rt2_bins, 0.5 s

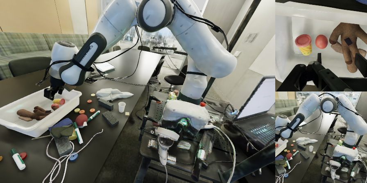R 762 211 153, 41 9 -91, -18 98 2, 60. Camera 193 562 563, 17 -84 -52, -95 -28 15

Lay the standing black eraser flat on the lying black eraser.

0 96 99 126 126 142 117 73
